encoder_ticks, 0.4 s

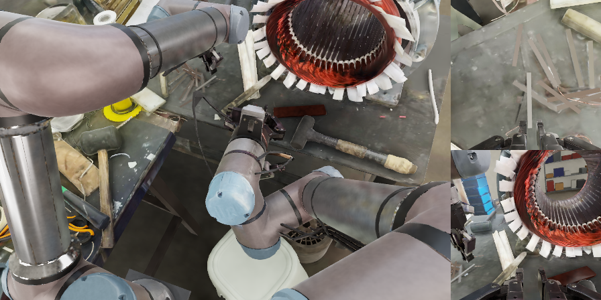R joints 135 -56 115 -208 -123 -151, 490 167 154, 89 12 -43, 6 -99 -16, 20. L joints 85 -54 85 -119 -89 28, 691 388 42, -1 0 -100, 52 85 -1, 14. Camera 74 6 758, 42 29 -86, 32 -93 -16
3581,1407,3360,-321,646,327,20,3020,1429,3010,691,1030,2363,14

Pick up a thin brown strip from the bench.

3597,1472,3306,-358,648,192,20,3021,1431,3010,688,1030,2363,14
